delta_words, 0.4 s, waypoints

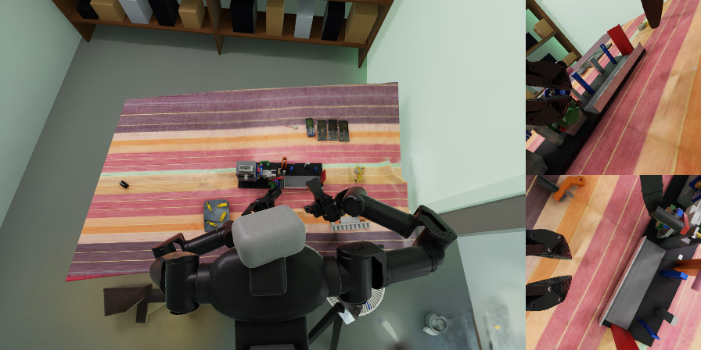R 206 1189 216, -13 96 23, 89 1 46, 23. L 54 1190 300, 48 55 68, -76 65 0, 7. Camera 1286, -1 96 30, 100 2 0

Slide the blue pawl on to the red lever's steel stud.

R right 0 tipaway 0 open 1 L right 1 up 1 near 1 tipaway 0 open 15
